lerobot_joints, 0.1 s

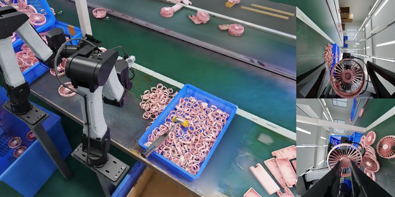R joints 15 100 23 79 -53 83, 308 11 169, 38 92 2, 15 -4 -99, 25. L joints -3 99 25 73 57 -90, 343 54 166, 50 -87 -1, 3 0 100, 97. Camera -215 -559 775, 55 36 -75, 55 -84 0
{"right_j1.pos": 15.0, "right_j2.pos": 100.3, "right_j3.pos": 22.8, "right_j4.pos": 79.3, "right_j5.pos": -52.6, "right_j6.pos": 82.6, "right_grip.pos": 25, "left_j1.pos": -2.6, "left_j2.pos": 99.2, "left_j3.pos": 24.6, "left_j4.pos": 73.3, "left_j5.pos": 57.4, "left_j6.pos": -90.2, "left_grip.pos": 99}

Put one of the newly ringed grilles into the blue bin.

{"right_j1.pos": 15.0, "right_j2.pos": 100.3, "right_j3.pos": 22.8, "right_j4.pos": 79.3, "right_j5.pos": -52.6, "right_j6.pos": 82.6, "right_grip.pos": 14, "left_j1.pos": -4.1, "left_j2.pos": 98.9, "left_j3.pos": 24.5, "left_j4.pos": 73.3, "left_j5.pos": 58.7, "left_j6.pos": -90.2, "left_grip.pos": 100}
